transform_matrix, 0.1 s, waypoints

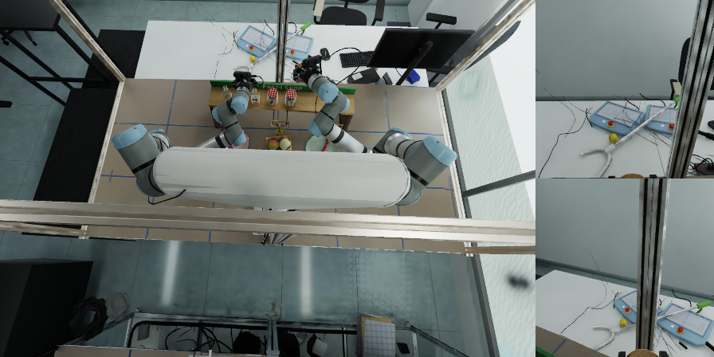R 663 -96 545, 83 36 -43, 39 -92 0, 31. L 689 184 424, 90 -3 -43, -3 -100 1, 31. Camera -233 23 1540, 29 2 -96, 4 -100 -1
right matrix: 0.394 0.391 0.831 0.663 0.164 -0.920 0.355 -0.096 0.904 -0.004 -0.427 0.545; gripper: 0.031
left matrix: 0.428 -0.028 0.903 0.689 -0.004 -1.000 -0.029 0.184 0.904 0.009 -0.428 0.424; gripper: 0.031

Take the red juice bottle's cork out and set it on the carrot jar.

right matrix: 0.392 0.391 0.833 0.664 0.169 -0.920 0.353 -0.096 0.904 0.002 -0.427 0.544; gripper: 0.018
left matrix: 0.427 -0.029 0.904 0.678 -0.010 -1.000 -0.028 0.068 0.904 0.003 -0.428 0.409; gripper: 0.018
